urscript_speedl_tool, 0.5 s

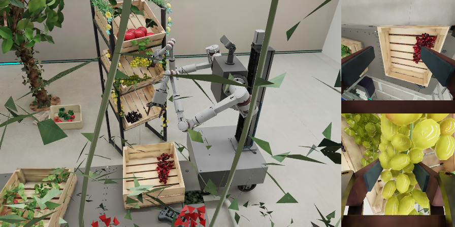R -194 896 2068, -57 65 50, -23 -71 66, 51. L -118 1010 1443, -31 94 -16, 94 33 11, 76. Camera 1419, 0 56 83, 100 0 0

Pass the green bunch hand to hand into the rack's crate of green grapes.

speedl(in_tool([-0.038, 0.074, 0.084, 0.01, 0.00, 0.00]), a=5) # right
rq_move(219) # right
speedl(in_tool([0.000, 0.000, 0.000, 0.00, 0.00, 0.00]), a=5) # left
rq_move(0) # left
